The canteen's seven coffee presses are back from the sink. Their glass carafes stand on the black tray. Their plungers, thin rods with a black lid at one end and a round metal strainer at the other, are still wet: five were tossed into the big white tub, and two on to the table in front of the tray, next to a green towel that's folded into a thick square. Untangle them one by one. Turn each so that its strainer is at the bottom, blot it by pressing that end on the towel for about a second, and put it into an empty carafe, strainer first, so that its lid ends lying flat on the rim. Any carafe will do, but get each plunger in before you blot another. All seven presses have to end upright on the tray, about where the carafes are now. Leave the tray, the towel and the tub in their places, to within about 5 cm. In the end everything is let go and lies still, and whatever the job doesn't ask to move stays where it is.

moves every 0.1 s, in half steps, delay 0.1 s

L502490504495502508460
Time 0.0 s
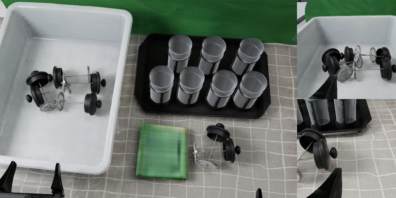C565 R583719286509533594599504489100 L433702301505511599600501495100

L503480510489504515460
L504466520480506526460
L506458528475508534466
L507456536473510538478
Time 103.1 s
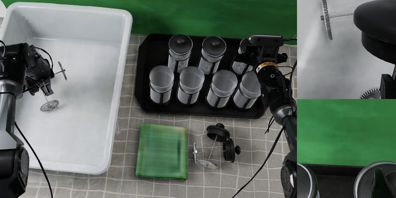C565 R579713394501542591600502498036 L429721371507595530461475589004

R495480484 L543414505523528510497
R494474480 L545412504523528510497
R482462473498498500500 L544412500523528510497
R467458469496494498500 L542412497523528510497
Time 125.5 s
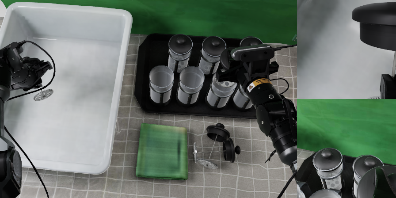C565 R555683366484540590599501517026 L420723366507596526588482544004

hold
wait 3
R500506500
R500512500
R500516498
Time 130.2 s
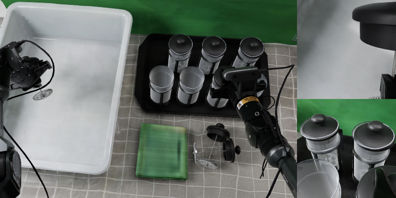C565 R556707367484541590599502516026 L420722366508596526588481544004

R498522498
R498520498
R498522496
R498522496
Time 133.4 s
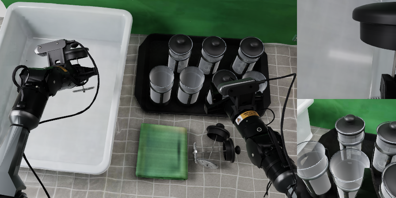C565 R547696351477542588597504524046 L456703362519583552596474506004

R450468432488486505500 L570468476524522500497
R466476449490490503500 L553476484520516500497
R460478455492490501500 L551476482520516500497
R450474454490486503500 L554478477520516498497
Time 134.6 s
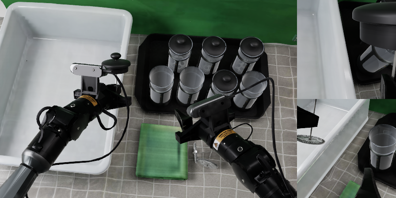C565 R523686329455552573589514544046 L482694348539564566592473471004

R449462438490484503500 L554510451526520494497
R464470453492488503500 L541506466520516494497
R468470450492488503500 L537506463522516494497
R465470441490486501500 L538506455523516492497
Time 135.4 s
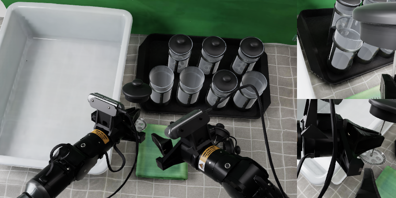C565 R508678313444557559580520557046 L494698333555547569583476450004

R482474453492490501500 L532506431523520486497
R491478467496494500500 L526506428525520486497
R501484482 L518504432523518486497
R503488492 L515502439519516486497
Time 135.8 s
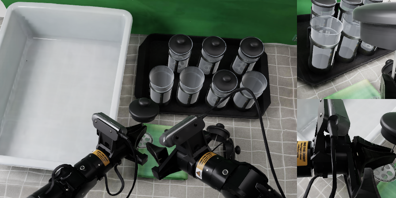C565 R505676307441559555577521560046 L498700321565536567576477439004

R506490496 L512500449517514489497
R506490496 L509498463513510491497
R506490496 L505498469511508493497
R506490498 L504498474509508493497
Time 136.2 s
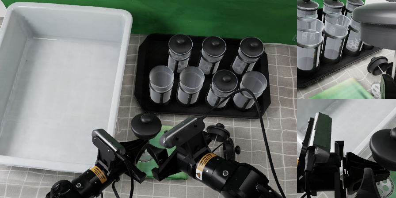C565 R505676306441559555577522560046 L499700314571528564570478432004

R504494500 L504500476507506493497
L502500476507506493497
L504500476507506493497
L502500478507506493497
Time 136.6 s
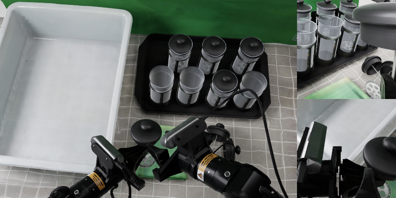C565 R506675306441559555577522560046 L499700310574525563567479429004

L502500480507506493497
L503500484506504496497
L503500488504504496497
L503498492
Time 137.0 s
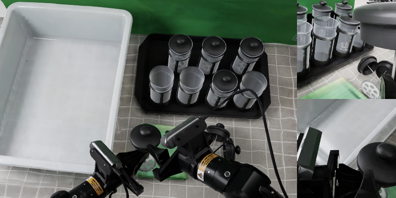C565 R506675306441559555577522560046 L499701308575522562566479427004

L501498494
L502498496
hold
hold
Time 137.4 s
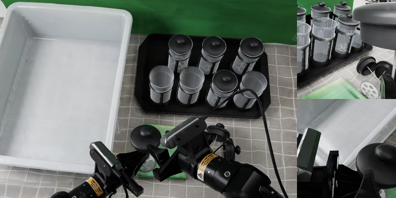C565 R506675306441559555577522560046 L499700307576521562565479427004

hold
hold
hold
hold
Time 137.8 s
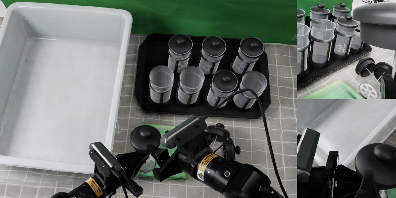C565 R506675306441559555577522560046 L499700307576520562565479426004

R487508513
R476516526
R465526537
R457536544
R463532539502500502500
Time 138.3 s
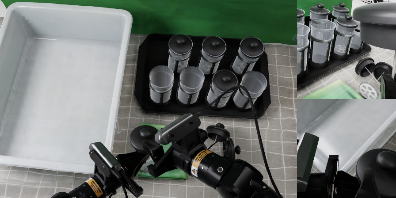C565 R503677309441559555577521560046 L499700307576520561564479426004

R471526533
R478518524
R484518519
R489514515
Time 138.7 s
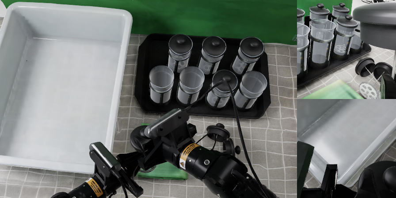C565 R498681313440558555577521560046 L499700307576520561564479426004

R493510511
R497506508
R497506508
R497506508
R497506508
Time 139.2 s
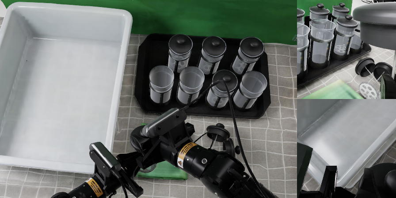C565 R498681314440558555577521560046 L499700307576520561564479426004

R499506506500500500460
R498502504500500500460
R498502502500500500468
R500502500500500500475
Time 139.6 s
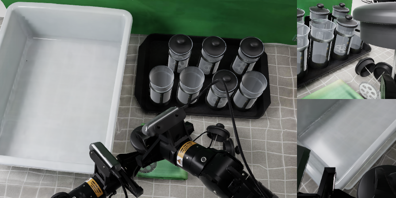C565 R497682314440558556577521560026 L499700307576520561564479426004

R500502502500500500475
R500500502500500500475
L500500500500500500523
L500500500500500500523
L500500500500500502516
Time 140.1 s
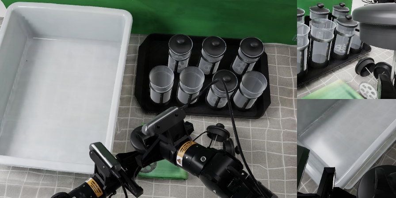C565 R497682315441558555577521560026 L499700307576520561564479426017

R500496498
R500496498
R500496498
R500496498
L485496491
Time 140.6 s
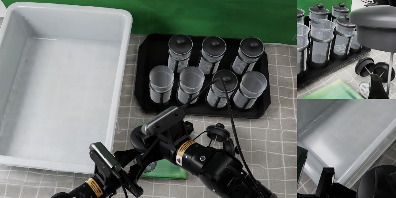C565 R497683315441559555577521560026 L499700307577520561564479426025

L472492480
L448484474498496502500
L429484470497492506500
L438492477497492508500
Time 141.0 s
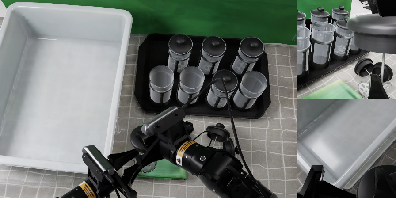C565 R497683315441559555577521560026 L495697304576519562565480426025

L440490501493488513500
L438482523492482519500
L448480526493484517500
L444474531493480517500
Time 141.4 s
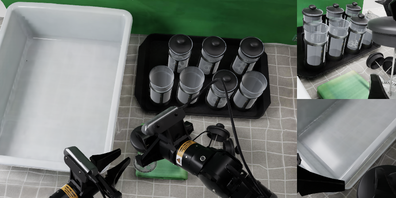C565 R497683315441559555577521560026 L485694304570526566571483432025

L437474533494478519500
L433472536494474521500
R503512510504500500490 L424472532492472519500
R506526520508500499490 L418474529492470519500
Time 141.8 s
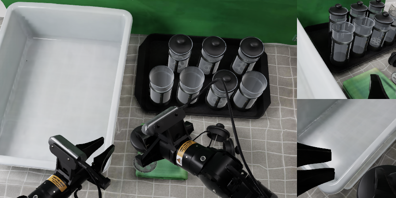C565 R497682315441558556577521560026 L476689310559535573580489441025

R506534526510500499490 L420478523491472517500
R515554535516502497490 L419478515491472517500
R522566542520502496490 L415476511490470519500
R523570540520502496490 L420478507491472517500
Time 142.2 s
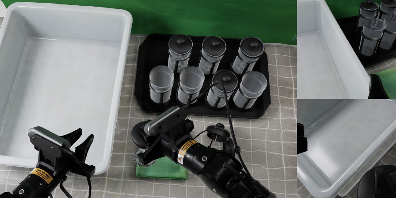C565 R498686318440553560577519561026 L463685314543543579589494454025

R532576542521502492490 L426480502491472513500
R535580539523504492490 L432484498493474511500
R533570533519504492490 L445488494493480507500
R532574525517504493490 L465492495496488504500
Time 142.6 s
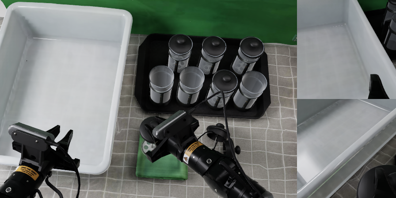C565 R503696324441546567578510562026 L452682315528550582594500467025

R534580521517504493490 L484496497498494500500
R530570518514504495490 L496498496
R523566512508502495490 L498496498
R517558507506500496490 L498496498
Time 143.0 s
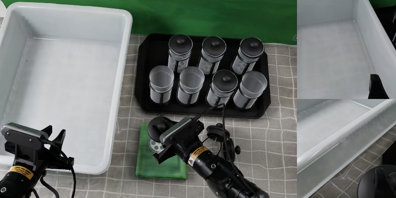C565 R508706327443540572579503561026 L449682315525551582596501471025

R512570501499500492490 L496496498
R512582497491500491490 L498498498
R511580493487500489490
R513572491487500487490
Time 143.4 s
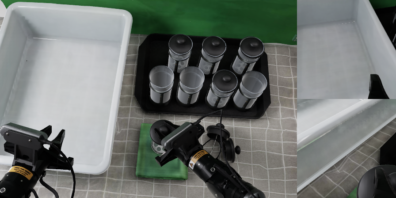C565 R509713328444540572579501561026 L449681314524551583596501471025

R513566491487500487490
R515568489485500485490
R515572489485500485490
R517576487483502485490
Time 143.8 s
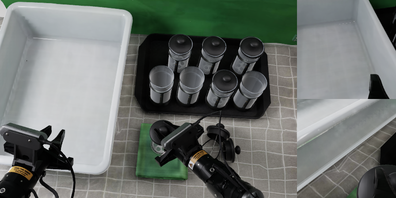C565 R509714328443540572579501561026 L449681314524551583596501471025

R517572487483502485490
R515568487485500485490
R515564487485500485490
R513560487487500485490
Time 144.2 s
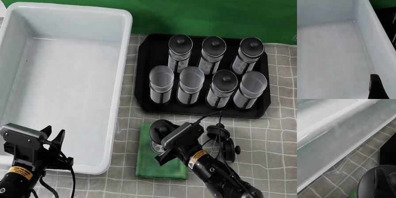C565 R509714328444539573579501561026 L449681314524551583596501471025

R511544489489500489490
R509528493493498491490
R507510493495498492490
R508496495498500494490
R508486497498500496490
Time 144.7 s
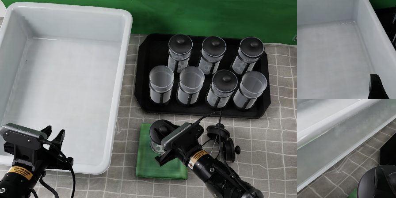C565 R509713328444540572579501561026 L449681314524551583596501471025

R506480500
R504476502
R504480502
R504484502
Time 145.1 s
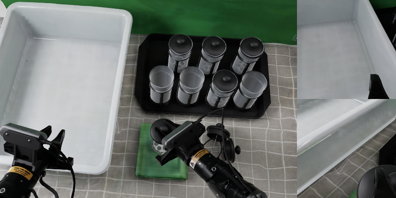C565 R509710327444540572579501561026 L449681314524551583596501471025

R504486502
R504486502
R504486502
R504490502
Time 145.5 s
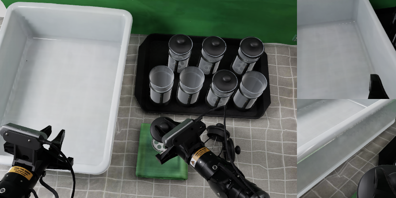C565 R509706328444540572579501561026 L449681314524551583596501471025

R504496502
R504502502
R504504502
R504504502
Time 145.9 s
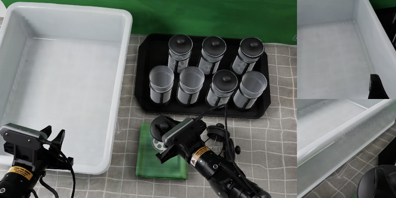C565 R509705328444540572579501561026 L449681314524551583596501471025

R504502502
hold
hold
hold
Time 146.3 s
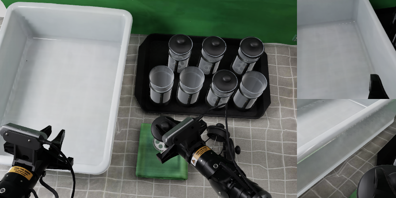C565 R510706328444541572579500561026 L449681314524551583596501471025

hold
R515486517502506500490
R533472531502512500490
R558450551500520500490
R575438562500526500490
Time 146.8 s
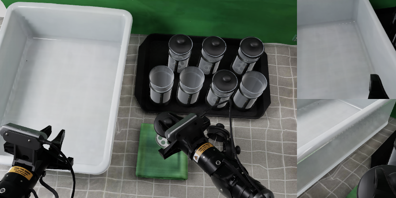C565 R513703331447541574581500558026 L449681314524551583596501471025

R587432561500528500490
R593432557500528500490
R596432548498528500490
R600432542498528500490
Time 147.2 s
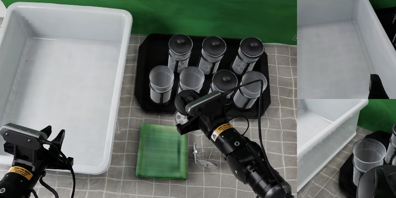C565 R527691342459540582590500545026 L449681314524551583596501471025

R601432532498528500490
R604432525498528500490
R596440520498526500490
R586450515498522500490
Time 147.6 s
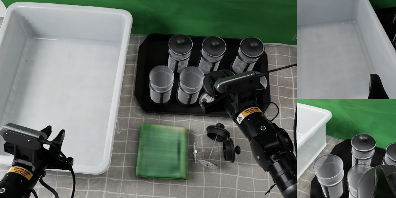C565 R544679348473540588596500529026 L449681314524551583596501471025

R575460512498520500490
R572482524498520500490
R571500536500520500490
R568512543500518500490
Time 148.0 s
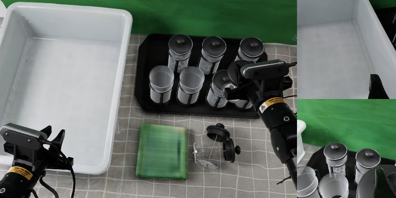C565 R558671351484539591599500517026 L449681314524551583596501471025

R562534551498516500490
R552540550500514500490
R542538547500512500490
R533532539500508500490
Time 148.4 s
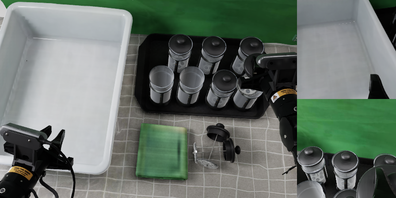C565 R568675357493540591600500507026 L449681314524551583596501471025

R525526530500506500490
R520520524
R516518523502504502490
R514518521
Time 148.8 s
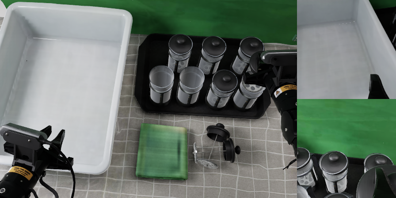C565 R573679361497540591600499504026 L449681314524551583596501471025

R512518519502504502490
R511518517
R511518515
R513520515500504500490
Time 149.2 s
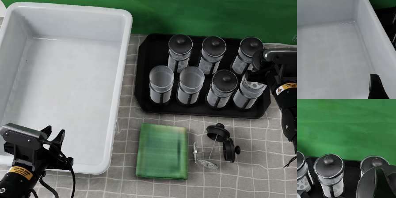C565 R575680363498539592600500502026 L449681314524551583596501471025

R509520513
R505518512
R503516508
R500514506
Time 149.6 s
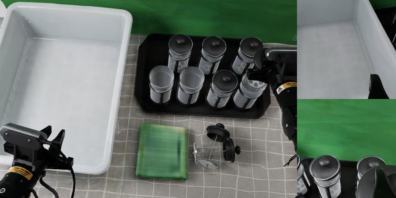C565 R576681364500539592600500500026 L449681314524551583596501471025

R500512506
R500512506
R500512504
R500510502
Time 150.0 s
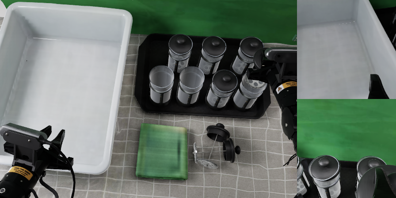C565 R576682365500539592600500500026 L449681314524551583596501471025

R500506500
R500506500
R500504500
hold
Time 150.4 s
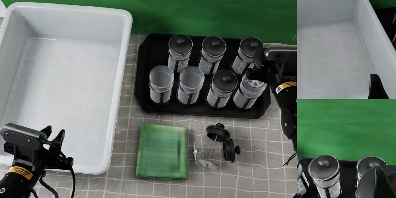C565 R577682365500539592600500500026 L449681314524551583596501471025

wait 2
R502506500
R502512500498500500490
R502514500
R500516500
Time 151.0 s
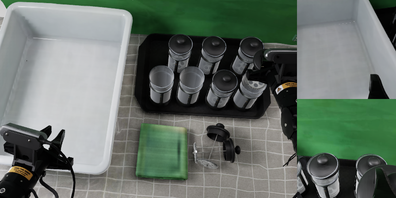C565 R577684365500540592600499500026 L449681314524551583596501471025

R500516500
R500514502
R500514502
R500514502
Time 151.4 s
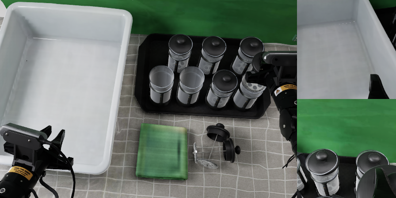C565 R577686365500540592600499500026 L449681314524551583596501471025

R500512500
R500514500
R500514502
R500514502
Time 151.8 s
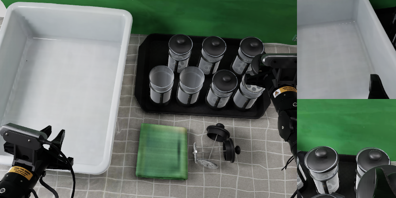C565 R577689365500540592600499500026 L449681314524551583596501471025

R498514502
R500514500
R498512500
R498514500
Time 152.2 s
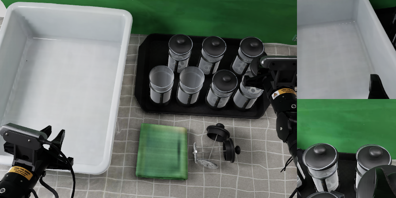C565 R577691365500540592600499500026 L449681314524551583596501471025

R498514500498500502490
R498514500
R498514500
R498516500
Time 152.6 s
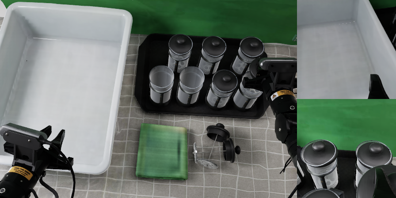C565 R577694365500541591600499500026 L449681314524551583596501471025

R498514500
R496514500
R494514500
R492514501
